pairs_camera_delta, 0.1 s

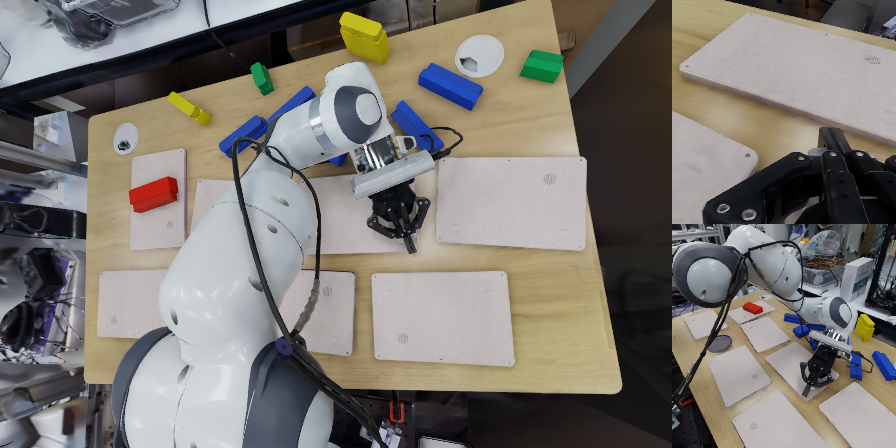R 146 43 649, 38 89 25, -92 35 14, 2. Camera 700, -28 -10 -95

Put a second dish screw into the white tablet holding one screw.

position x=+6 y=+0 z=+4 rotation rx=+0.0 ry=+1.0 rz=-0.3 grip=-2
